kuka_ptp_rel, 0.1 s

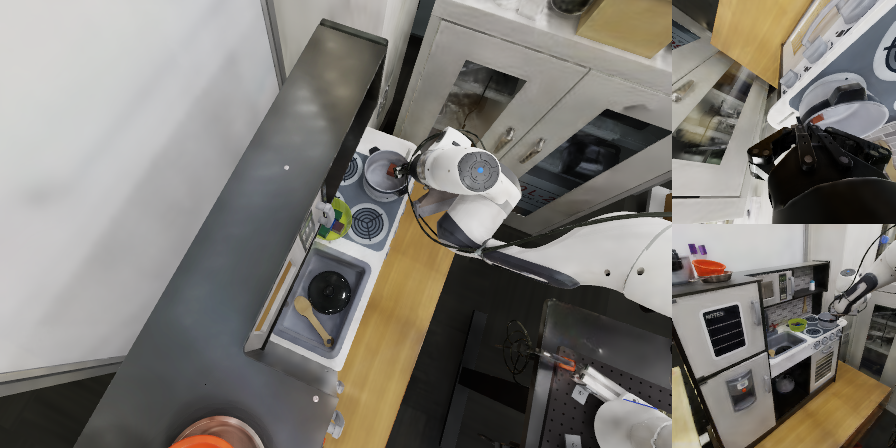R joints -24 47 -7 -84 -18 157 39, 712 -430 50, 30 -40 -87, 80 60 0, 7. Camera 744 28 841, 11 -28 -95, -93 -36 0

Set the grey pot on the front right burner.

GRIP(3.0)
